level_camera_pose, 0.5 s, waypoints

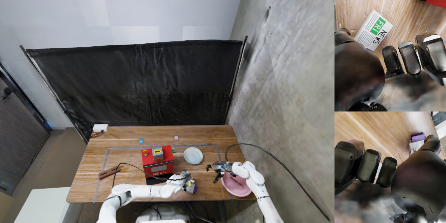R 332 1140 487, -28 92 -27, 24 -21 -95, 85, tips -8 -110 247, -8 -211 247, 13 -140 144, 30 -147 140, 45 -146 122. L 146 1229 464, -11 99 -4, 40 9 91, 85, tips -52 111 240, -53 209 241, -17 145 148, 0 151 137, 18 158 128. Camera 1340, 0 71 71, 100 -1 0
R583785372472592473524479405085t500500500i500500500m500500500r500500500l500500500 L537807366489599496540509591085t500500500i500500500m500500500r500500500l500500500

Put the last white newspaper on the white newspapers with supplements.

R583785372471592473524479405087 L512791359496597476548523585087
